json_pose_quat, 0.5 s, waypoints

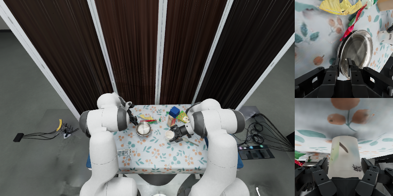R 423 -92 49, -18 87 -47, -98 -20 0, 67. L 527 185 70, -31 -56 -77, -36 -68 64, 15. Camera -100 64 1124, 66 2 -75, 2 -100 -1
{"right": {"position": [0.423, -0.092, 0.049], "rotation": [0.326, -0.665, 0.540, 0.399], "gripper": 0.067}, "left": {"position": [0.527, 0.185, 0.070], "rotation": [0.329, 0.912, -0.229, -0.088], "gripper": 0.015}}

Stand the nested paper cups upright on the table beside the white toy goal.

{"right": {"position": [0.422, -0.092, 0.070], "rotation": [0.326, -0.666, 0.540, 0.399]}, "left": {"position": [0.550, 0.181, 0.116], "rotation": [0.280, 0.923, -0.254, -0.074], "gripper": 0.055}}
